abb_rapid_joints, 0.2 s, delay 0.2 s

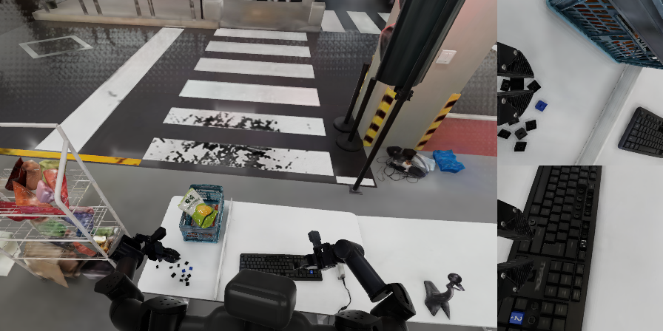R joints -35 -47 42 -85 -95 68 -20, 405 -214 75, 10 37 -92, 20 -91 -35, 23. L joints -34 50 -42 -39 19 -7 -75, 419 418 68, 10 -64 -76, -89 -40 22, 15. Camera -101 31 1332, 69 3 -72, 6 -100 2
T_ROB_R: MoveAbsJ [-34.5,-47.2,42.0,-84.5,-95.1,67.8,-20.1], vmax, fine, tool0;
T_ROB_R: g_MoveTo 23.1;
T_ROB_L: MoveAbsJ [-34.5,50.4,-42.0,-39.4,18.9,-7.0,-75.2], vmax, fine, tool0;
T_ROB_L: g_MoveTo 14.9;

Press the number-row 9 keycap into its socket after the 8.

T_ROB_R: MoveAbsJ [-32.6,-47.2,42.1,-88.6,-91.0,64.2,-7.7], vmax, fine, tool0;
T_ROB_R: g_MoveTo 24.0;
T_ROB_L: MoveAbsJ [-29.0,51.7,-38.2,-48.5,28.6,1.0,-76.9], vmax, fine, tool0;
T_ROB_L: g_MoveTo 0.0;
